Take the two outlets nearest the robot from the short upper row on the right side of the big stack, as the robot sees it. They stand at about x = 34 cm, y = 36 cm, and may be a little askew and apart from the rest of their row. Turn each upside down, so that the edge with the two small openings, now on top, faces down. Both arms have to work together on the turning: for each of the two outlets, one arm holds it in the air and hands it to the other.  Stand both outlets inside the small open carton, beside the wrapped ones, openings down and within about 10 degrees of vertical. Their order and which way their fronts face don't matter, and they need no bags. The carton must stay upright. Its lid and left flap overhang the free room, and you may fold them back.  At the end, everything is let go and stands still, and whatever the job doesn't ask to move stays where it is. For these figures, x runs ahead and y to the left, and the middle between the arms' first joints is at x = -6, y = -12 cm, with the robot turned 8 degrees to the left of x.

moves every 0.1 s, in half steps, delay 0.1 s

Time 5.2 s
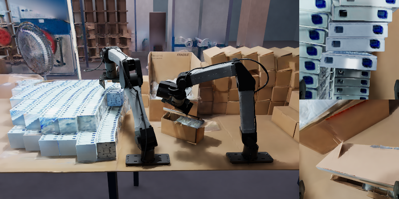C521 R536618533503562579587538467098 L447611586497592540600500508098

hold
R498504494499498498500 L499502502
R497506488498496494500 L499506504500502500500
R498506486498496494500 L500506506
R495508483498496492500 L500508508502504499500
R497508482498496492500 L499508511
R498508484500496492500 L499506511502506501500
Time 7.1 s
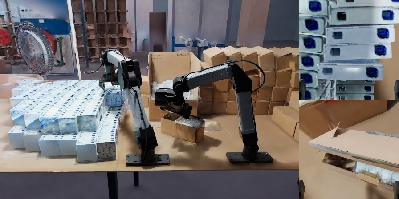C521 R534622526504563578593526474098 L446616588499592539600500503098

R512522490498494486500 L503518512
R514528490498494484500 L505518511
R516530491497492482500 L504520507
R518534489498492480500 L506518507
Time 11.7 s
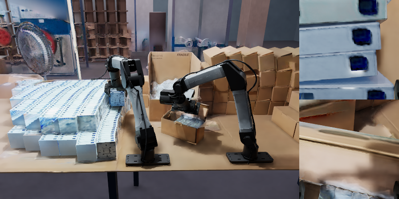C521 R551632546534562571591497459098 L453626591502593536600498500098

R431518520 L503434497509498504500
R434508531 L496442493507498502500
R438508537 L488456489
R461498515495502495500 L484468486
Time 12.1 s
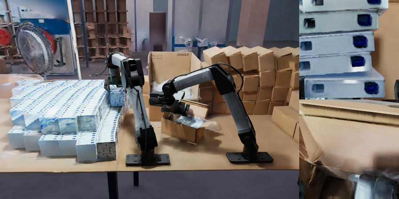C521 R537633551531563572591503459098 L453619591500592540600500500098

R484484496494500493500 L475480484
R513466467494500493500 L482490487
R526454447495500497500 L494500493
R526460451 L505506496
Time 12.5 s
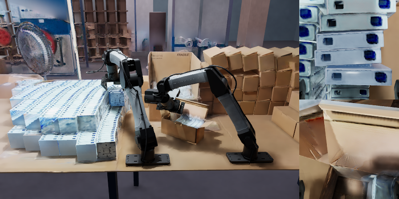C521 R535631550533562571591500459098 L449616590499592540600501502098

R519446443501498516500 L506502500
R518446441503498526500 L506500500
R518458447503498526500 L506498500
R507466450505496532500 L504498501
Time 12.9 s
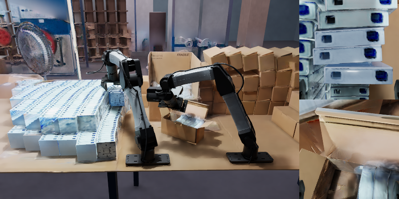C521 R537622542526562574592508461098 L449616589500592539600500501098

R499478459504496534500
R496484464504496534500
R490486472502496530500
R489488476502498529500
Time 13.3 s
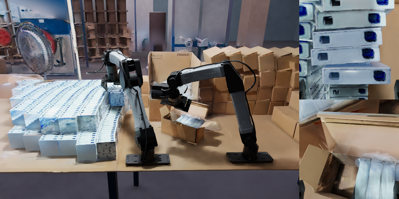C521 R537619537516563576591520464098 L449616590501592540600499500098

R490492478503498526500
R493492477503498524500
R493490477503496526500
R494486479503496526500
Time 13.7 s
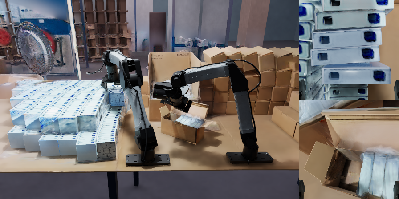C521 R536618535510562578590527466098 L449616590501592540600499500098

R495486481503496526500
R494488485504498520500
R495492489502500514500
R496496493501500512500
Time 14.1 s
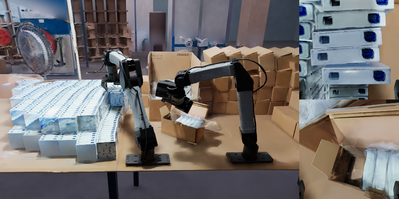C521 R536616533505562578588534468098 L449616590501592540600499500098

R499496496501500510500
R499496496500500508500
R501496496500500508500
R501496496500500506500
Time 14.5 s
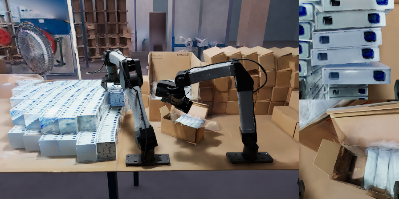C521 R536616533504562579588535467098 L449616590501592540600499500098

R499498496
R499498498
hold
hold
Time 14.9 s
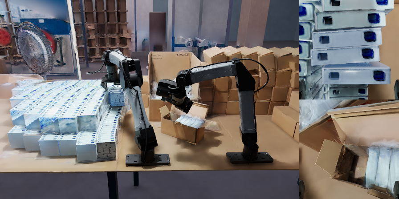C521 R536616532503562579587538467098 L449616590501592540600499500098

hold
hold
R501496502495498505468 L511496503
R504492507491496511468 L520492505
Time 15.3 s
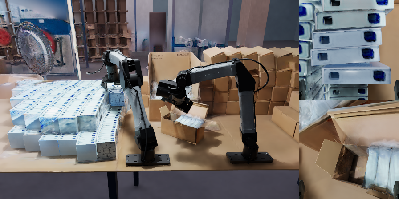C521 R536616532503562579587538467084 L449616590501592540600499500098

R507488510484494517483 L518490505
R506486513480490518500 L516490504
R505490517476490519500 L511496503
R498494515476488517500 L507502502
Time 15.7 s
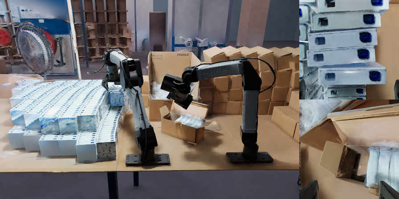C521 R538612534495566575583545466067 L451616590501592539600499499098

R495496512474486518500 L507510502
R494496510474484520500 L505518503
R494494510474484520500 L505524505
R493490510475484522500 L502520508505496503500
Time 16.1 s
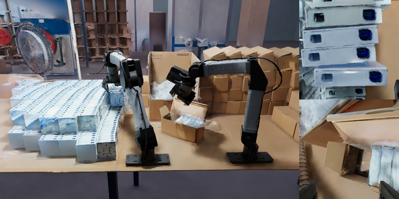C521 R540610536486573567579549464067 L451620589503593537600498499098

R491490511475484522500 L503514510507496504500
R491490511476482524500 L501508510508496506500
R490488509476482524500 L501502512510496506500
R488486508476482526500 L501498512510496507500
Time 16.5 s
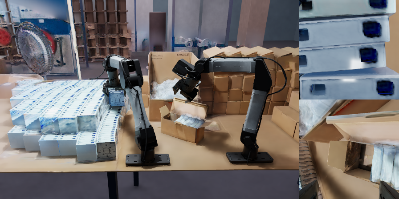C521 R542607539477577559575553460067 L451626589503593535600497499098

R485484506476480526500 L503490510510496506500
R483482507477480527500 L503484510510496506500
R484478509477480529500 L502478508510496506500
R482472509480480531500 L504478505510496506500
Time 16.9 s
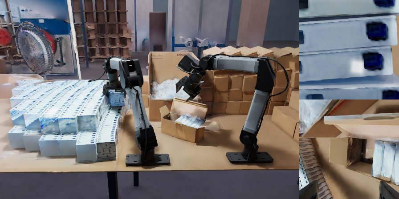C521 R544607541467581549571555456067 L451628590503593537600497499098

R479468508480480531500 L505478503507496504460
R479464508480480533500 L505478503507496504460
R477458509481480535500 L502480506507498504460
R478450510483480536500 L499486504505498505460
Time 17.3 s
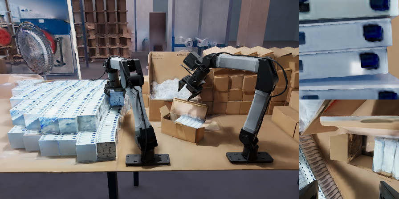C521 R546606543459583539567556451067 L452626590502592539600498500085

R477446509483480536500 L501470496503498503460
R479446508483478536500 L504454484
R481452505485480534500 L517438464504500493490
R482460503483480530500 L526426447510502485490
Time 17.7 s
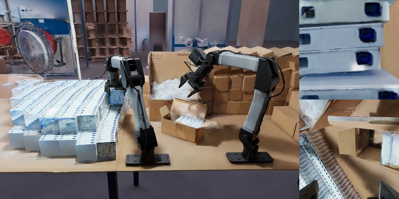C521 R547601546447579531560561448067 L452622589501592540600499501085

R481466499485480527500 L531426441511502480490
R480466502487480527500 L539440431513502471490
R480470504486482525500 L541460426511504466490
R481472505486482523500 L546476427510506462490
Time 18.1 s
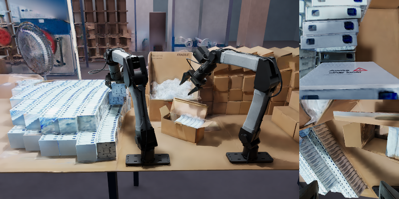C521 R547599546439575524556563446067 L457609580506587549600492501085

R481470507484482525500 L554472433513506459490
R481472507484482525500 L561464437517508458490
R483474505486482523500 L559466446518508462490
R481472505484482525500 L564466448520508459490
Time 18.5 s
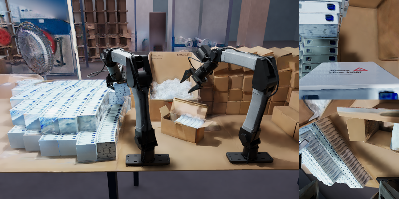C521 R547597547433572517552563443067 L463604570519581556598478499085

R483472505483482528500 L571466449520508455490
R483474507486484525500 L561472460518508460490
R483472505484482525500 L566470462519508457490
R481468505485482527500 L574468462522508454490
